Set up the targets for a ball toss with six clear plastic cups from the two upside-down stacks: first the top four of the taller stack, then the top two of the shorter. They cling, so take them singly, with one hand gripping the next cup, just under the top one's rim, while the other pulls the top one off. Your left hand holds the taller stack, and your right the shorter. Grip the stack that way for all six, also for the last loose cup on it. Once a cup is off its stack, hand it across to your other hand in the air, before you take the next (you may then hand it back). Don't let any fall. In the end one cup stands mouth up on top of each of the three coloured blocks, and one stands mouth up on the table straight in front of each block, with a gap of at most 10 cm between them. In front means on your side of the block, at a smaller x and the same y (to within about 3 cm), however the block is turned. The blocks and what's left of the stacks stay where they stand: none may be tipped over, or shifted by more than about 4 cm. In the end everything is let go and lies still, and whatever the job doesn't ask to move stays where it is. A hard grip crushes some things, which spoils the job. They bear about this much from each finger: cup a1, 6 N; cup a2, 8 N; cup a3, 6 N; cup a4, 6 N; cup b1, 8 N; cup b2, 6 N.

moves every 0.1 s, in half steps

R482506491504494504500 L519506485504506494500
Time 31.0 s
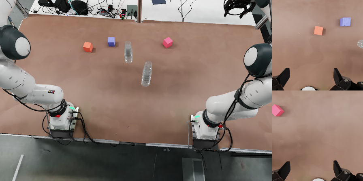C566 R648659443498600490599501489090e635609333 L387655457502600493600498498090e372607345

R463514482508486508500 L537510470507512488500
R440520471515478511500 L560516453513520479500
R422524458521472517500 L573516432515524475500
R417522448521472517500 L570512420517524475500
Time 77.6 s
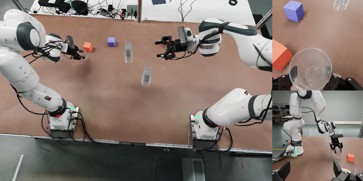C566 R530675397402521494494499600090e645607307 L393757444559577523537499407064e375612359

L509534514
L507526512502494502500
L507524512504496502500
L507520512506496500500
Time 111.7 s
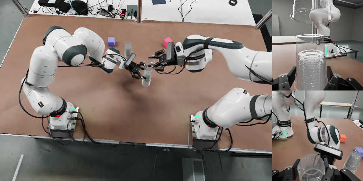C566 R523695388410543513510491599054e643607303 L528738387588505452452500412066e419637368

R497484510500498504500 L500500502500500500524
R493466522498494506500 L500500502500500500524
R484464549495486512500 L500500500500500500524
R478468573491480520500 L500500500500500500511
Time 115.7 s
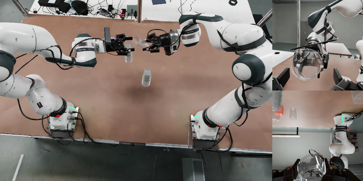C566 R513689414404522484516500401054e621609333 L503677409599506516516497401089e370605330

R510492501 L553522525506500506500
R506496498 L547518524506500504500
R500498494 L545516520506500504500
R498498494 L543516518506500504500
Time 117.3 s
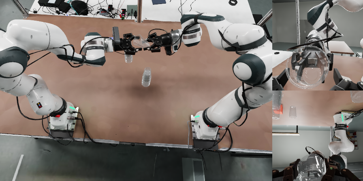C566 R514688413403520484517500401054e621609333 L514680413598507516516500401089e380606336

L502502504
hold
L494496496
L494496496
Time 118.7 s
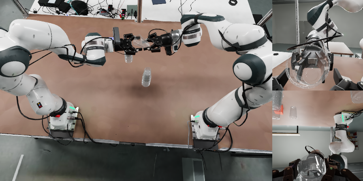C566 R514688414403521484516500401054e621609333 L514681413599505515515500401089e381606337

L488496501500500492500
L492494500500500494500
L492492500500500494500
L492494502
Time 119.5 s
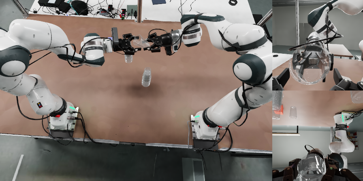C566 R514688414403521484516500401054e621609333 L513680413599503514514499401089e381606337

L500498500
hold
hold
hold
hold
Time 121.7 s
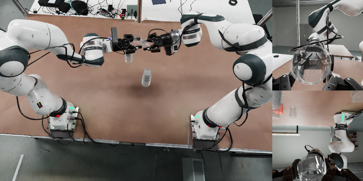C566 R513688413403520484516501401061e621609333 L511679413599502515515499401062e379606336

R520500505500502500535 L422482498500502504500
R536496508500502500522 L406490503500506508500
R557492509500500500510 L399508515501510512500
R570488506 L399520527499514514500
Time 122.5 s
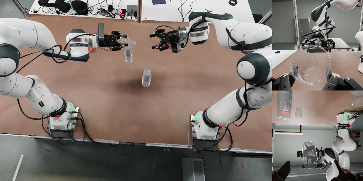C566 R524685419403520488513502401089e625608331 L490683419599510509509505401062e371605334

R553496481496494498500 L426538536497516518500
R545496482496494498500 L438532533495512516500
R535498480520488501500 L436538539495512516500
R523500479542482504500 L438546541497514518500
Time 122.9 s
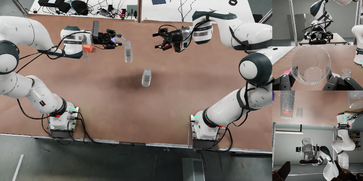C566 R529684419403519488514507401089e627608330 L480687423599516504503507400062e369605335

R517502477562478505500 L430554550497516520500
R515504479550482503500 L444546549495512518500
R515504481560480505500 L443548555495512520500
R515504481575478508500 L441550555495514522500
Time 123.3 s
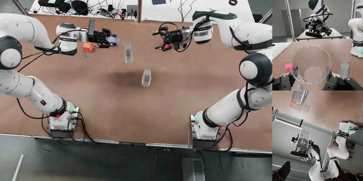C566 R529684419403520487519537409089e627608330 L471692428598521499497509400062e370606338

R515504481587474510500 L431554560495516524500
R515504481568478507500 L443546553495512520500
R515504481568478507500 L439550555495512520500
R515502481577476508500 L435554555495514522500
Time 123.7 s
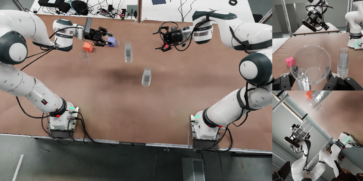C566 R529684419403520487523570433089e627608330 L462697433596527494491510401062e372607343

R515502483589474510500 L425558560495516526500
R515502483568478507500 L437550553495512522500
R515502483570478506500 L433552555495512524500
R515502483577476508500 L429554554495514524500
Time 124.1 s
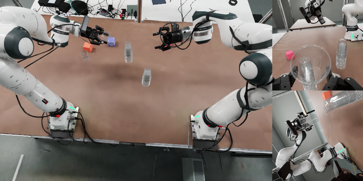C566 R529684419403520487523592467089e627608330 L453702439593534490485510402062e375608349

R515500483589474510500 L419558558497516526500
R515500483568478507500 L430550552495512522500
R515500483570478506500 L429554554497512524500
R513502485579478508500 L425558554497514526500
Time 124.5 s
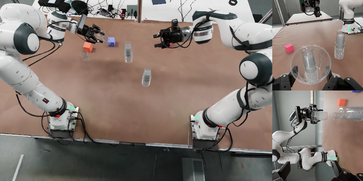C566 R529684419403520487519598508089e627608330 L445707444590540486480510402062e377611355

R513502485589476510500 L415562556497516528500
R513504485568480507500 L426552550497514524500
R513504485570480506500 L423556552499514524500
R513504485579478508500 L419560552499516524500e510538570
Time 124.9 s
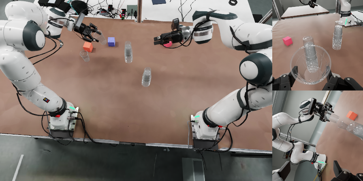C566 R529684419403520487511588547089e627608330 L436712450587547482475509404062e379614362

R513504485589476510500 L409564555501518526500e506542574
R513504485568480507500 L422554548499514522500
R513504485570480506500 L420554550499516524500
R513504485578478506500 L420558550499516526500
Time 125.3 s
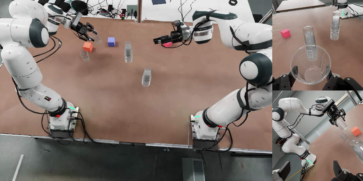C566 R529684419403519487502562578089e627608330 L426717455582553478469509405062e379618369

R513504485589476510500 L413562554501518528500
R513504485568480505500 L426554546499516524500
R513504485564482505500 L420556548499516524500
R513504485566482505500 L412558548499516524500
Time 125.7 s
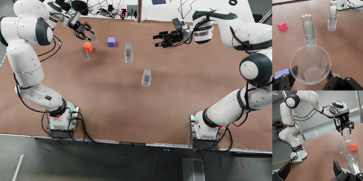C566 R529683419403519487493528596089e627608330 L418722461577558475464508407062e379622375

R513506485572480506500 L403562553499518526500
R513506485556484503500 L414552544499516524500
R513506485534488500500 L412554546499516526500
R513506485516492497500 L412554546499516526500
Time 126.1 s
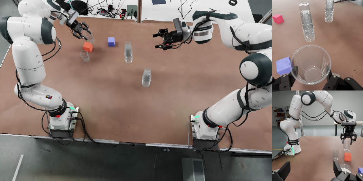C566 R529683418403519487487502599089e627608330 L409728466572564472458507409062e379628382

R513506485508494496500 L412554546499516526500
R513506485506494496500 L414550542499514524500
R513508485504496496500 L429542532497512522500
R513506487 L435538527497510520500
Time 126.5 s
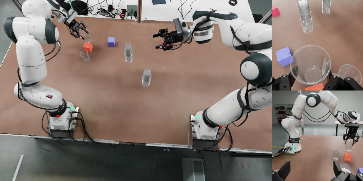C566 R529684418403520486485500599089e627608329 L402732471567567470454506411062e378633387

R510504492 L441534523497510520500
R508502496 L443532521497510520500
R504502498 L445530519497510520500
L447528519497510518500
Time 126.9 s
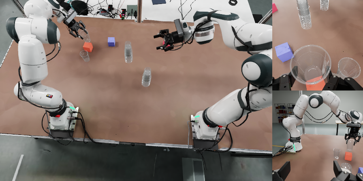C566 R530684416403521485485500599089e628608329 L399734473565570468452505413062e378636389

L449528517497508518500e487528523
L449528517497508518500e485528523
L451526516497508516500
L457522514497506514500
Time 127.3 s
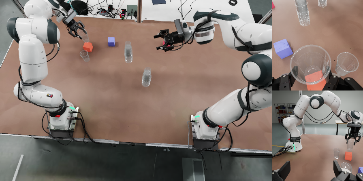C566 R531684416403521485485500599089e628607329 L396735475562571467450504414062e377637391

L463520512497504514500
L466520508497504514500
L468518506497504514500
L470518505497504514500
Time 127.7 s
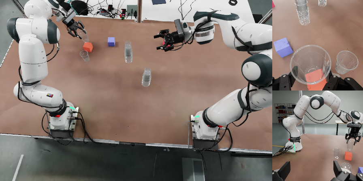C566 R531684416403521485485500599089e628607329 L395736475562572467450504414062e376638392

L470518507497504514500
L476514509497502510500
L484510509496500508500
L492506504
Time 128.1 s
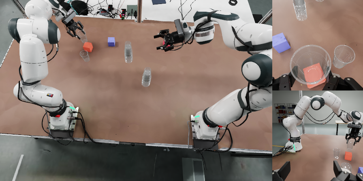C566 R531684416403521485485500599089e628607329 L391738476557574466448501415062e376640393

hold
hold
L502496496
L502496496
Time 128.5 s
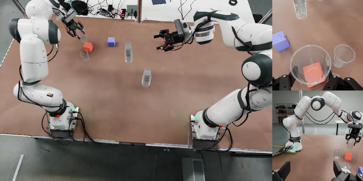C566 R531684416403521485485500599089e628607329 L391738476557574465448499414062e376641393

L500498496
L500498498
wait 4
L508510494
L513522489
L515530489
L516536491
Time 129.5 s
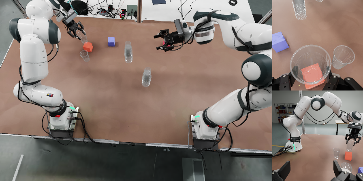C566 R531684416403521485485500599089e628607329 L392740475557574464448498415062e376641393

L512538497
L508538502
L506532504
L506530504
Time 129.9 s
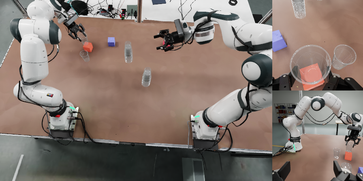C566 R531684416403521485485500599089e628607329 L393743474557574463448497414062e376641394

L506530506
L506530506506502500500
L506532506506502500500
L506532506506502500500
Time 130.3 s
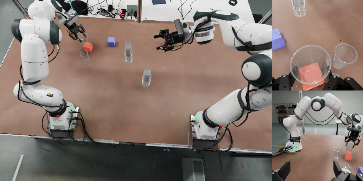C566 R531684416403521485485500599089e628608329 L393745474557574463449497414062e376642394

L504532506506502498500e496504504
L504526506508502498500e496502502
L502520506508502498500
L498516504506502500500
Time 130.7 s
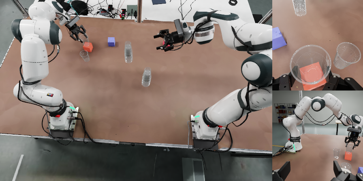C566 R531684417403521485485500599089e628608329 L394747475557574464449497414062e376643395

L498512502506502500500
L498512502506502500500
L498512502506502500500
L498510500
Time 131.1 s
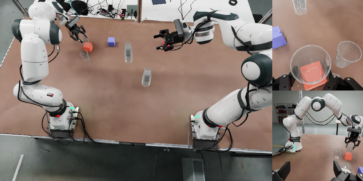C566 R531684417403521485485500599089e628608329 L394748475557574465449498414062e376643395

L500506498
hold
hold
hold
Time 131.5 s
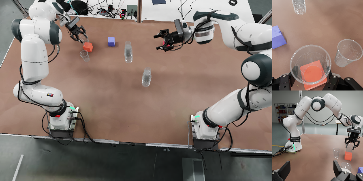C566 R531684417403521485485500599089e628608329 L394749475557575465448499415062e376643395

hold
hold
L500498498500500500528
L500498498500500500528
L500496498500500500527
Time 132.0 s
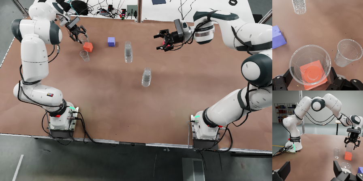C566 R531684417403521485485500599089e628608329 L393749475557575465448499415083e376643395

L500496500500500500513
L502496500
hold
hold
hold
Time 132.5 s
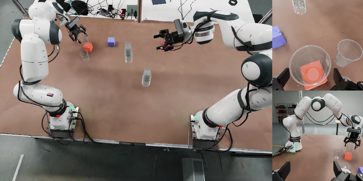C566 R530684417403521485485500599089e628608329 L394749475557575465448500415089e376643395

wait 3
R503520484502498494500 L484480507
R508544466503496486500 L469460518
R513568447505494478500 L463444518
R519584433507490474500 L463432518498500496500
R524586423507490472500 L467432514
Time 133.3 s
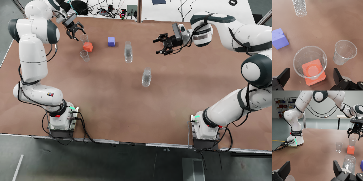C566 R531693412406529484483501599089e628608328 L390742477558574466448502415089e374641394

R523562435507492478500 L477450511494500498500
R525558433507492476500 L503462488492500496500
R526560429509490474500 L530470466490498495500
R528568420509490472500 L552472449488498493500
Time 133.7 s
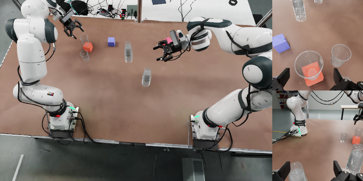C566 R533703406410539482480501598089e628607327 L389736475559572464447502415089e373639392

R523554431509492478500 L550476451490496495500
R523548435507492480500 L559472443490494493500
R523544439507492480500 L563472439490494491500
R525546441509492480500 L569470434492492490500
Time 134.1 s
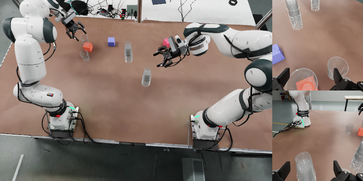C566 R534712399414547480478501598089e628607325 L397733466561569460445500416089e375634388

R521536449507492484500 L560476449494492490500e502456460
R518520459505494488500 L562476451494490490500e500456458
R517506471506494492500 L564474449493490488500
R515500477506494494500 L567472443491490488500
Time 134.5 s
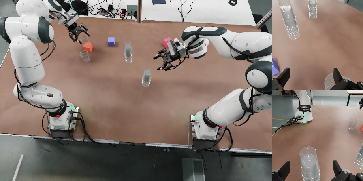C566 R535715396416551480477501597089e629607324 L406730457563565458444500417089e376628382

R515498479506496494500 L554476457494488490500
R515498479506496494500 L560474457494488490500
R513498479504496494500 L566472457493486488500
R511496481 L574468452491486486500
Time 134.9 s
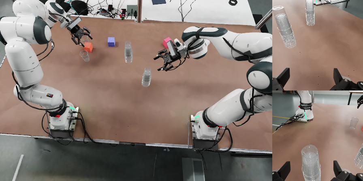C566 R535716394418553479476500597089e630606323 L413727448566561456444500417089e376623377

R507496486 L562474465493486488500
R506496494 L564472463493486488500
R504498500 L566470461493486488500
L574466454491486486500
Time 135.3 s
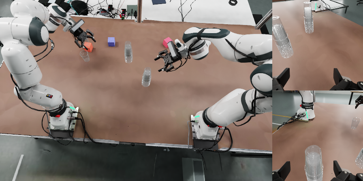C566 R537715392418553479475499597089e631606320 L422725439569556454444500417089e377619372

R500502504 L562470467493486488500
R498504504 L562470465491486488500
R496504502 L564468463491486488500
R496504502 L572466458491486488500
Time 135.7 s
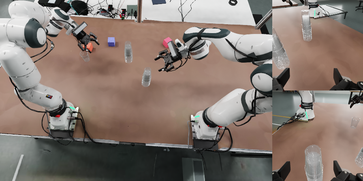C566 R537715393418553479476500597089e632606320 L430722430571551452444501417089e377616366

R498504502 L561470471494486490500
R498502504 L565468469494484490500
R498502504 L566466467491484488500
R498502504 L572464460491484486500
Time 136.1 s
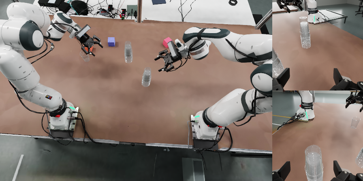C566 R537715393418553479476500597089e632606320 L438720421574547452445501417089e377613361

R498502504 L561468471491486488500
R498502504 L565472473491486488500
R498502504 L571476474491486488500
R498502504 L581478470489486487500
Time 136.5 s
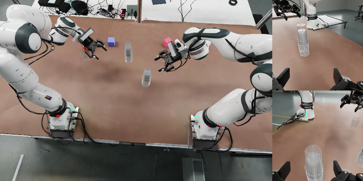C566 R537715393418553479476500597089e631606321 L447718413576542450445501416089e378611357

R498500504 L569480481491486488500
L573486482491486488500
L577490486491486486500
L587494484491486484500
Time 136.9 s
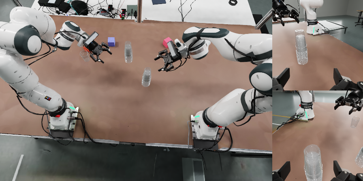C566 R536715393418554479476500597089e631606321 L457718406578536450446499416089e379611356

L574496492493488486500
L576506496495488486500
L580514502495488484500
L590524503493488482500
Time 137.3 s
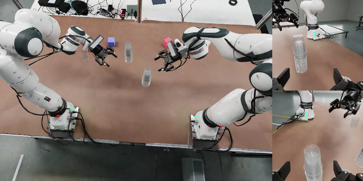C566 R536715393418554479476500597089e631606321 L467718399581531450447500415089e382611355

L577526510493490484500
L579538518493490486500
L583546524491490484500
L593552527491490484500
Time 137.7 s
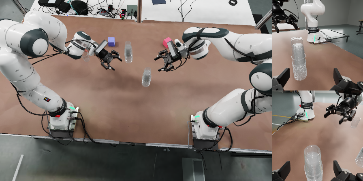C566 R536715393418553479475500597089e631606321 L476723395582526449448500415089e386614359

L584544534493490486500
L588550538493490486500
L592554539493490484500e550564580
L598558539493490484500e552572583
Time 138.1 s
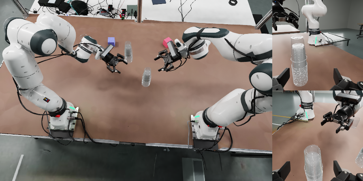C566 R536715393418553479475500597089e631606321 L486729393583521449448500415089e392619365

L586550542493490484500
L586552544491490484500
L584552546491488484500
L584552546491488484500
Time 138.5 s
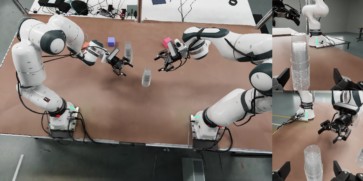C566 R536715393418553479475500597089e631606321 L496736391584516448448499415089e398625372

L580550544493488484500
L564540543493490486500
L558536543495490488500
L554530541495490488500
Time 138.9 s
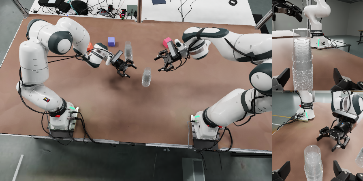C566 R536715393418553479475500597089e631606321 L502741391584512448447500415089e402631377

L552526541496488490500
L548524538496488490500
L544524538496488490500
L542524538496490490500
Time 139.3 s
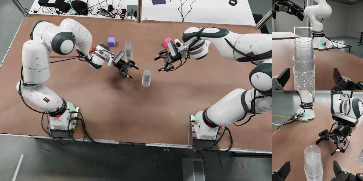C566 R536715393418553479475500597089e631606321 L506742391585510448448500415089e404634379

L540524538496490490500
L540524540496490490500
L538520538496488492500
L532518538496488492500
